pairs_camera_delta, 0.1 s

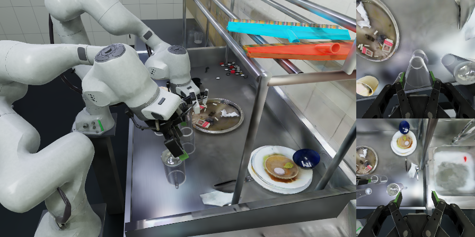R 15 84 701, 47 65 60, 15 61 -78, 87. L 31 1 1098, 11 75 65, -12 66 -74, 71. Camera 850, 1 -79 -61

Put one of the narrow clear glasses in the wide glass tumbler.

R: position x=+0 y=+0 z=+0 grip=-1 | L: position x=+4 y=+32 z=+18 rotation rx=-2.0 ry=-0.9 rz=+1.2 grip=-40
